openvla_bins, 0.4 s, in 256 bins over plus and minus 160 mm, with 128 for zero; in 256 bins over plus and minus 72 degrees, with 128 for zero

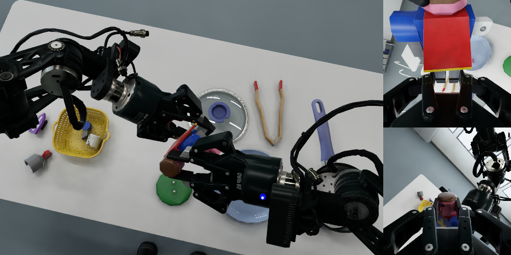R -25 60 580, -94 -14 32, -2 -90 -44, 32. L 9 5 686, 74 37 56, -67 50 55, 43. Camera 992, 0 -28 -96

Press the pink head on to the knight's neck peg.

128 128 128 128 127 128 127 129 129 127 128 128 128 1
